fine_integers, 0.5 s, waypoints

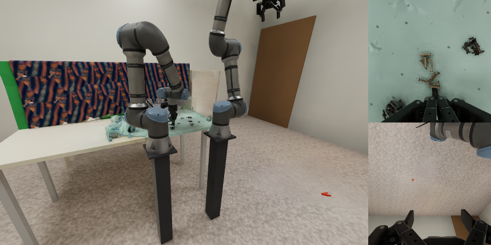R -46 -485 715, 9 -47 -88, 99 11 5, 88. L 317 5 14, 0 0 -100, 65 -76 0, 0. Camera -757 422 445, 85 -41 -34, -43 -90 0
-4599,-48525,71527,18247,20044,-4167,8759,31673,535,1405,29417,10971,-64,0

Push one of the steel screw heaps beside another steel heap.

-4611,-48526,71527,18259,20035,-4172,8760,31696,330,4399,29928,9510,-66,24
